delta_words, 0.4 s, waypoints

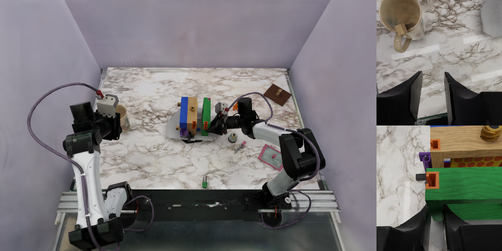R 96 839 465, -96 26 6, 6 0 100, 16. L -277 714 392, 15 67 72, 98 -1 -19, 31. Camera 951, 1 87 50, 100 -1 0

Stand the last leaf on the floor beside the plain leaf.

R right 1 up 1 away 2 tipaway 0 close 16 L left 3 up 2 away 3 tipaway 1 tipleft 1 open 1
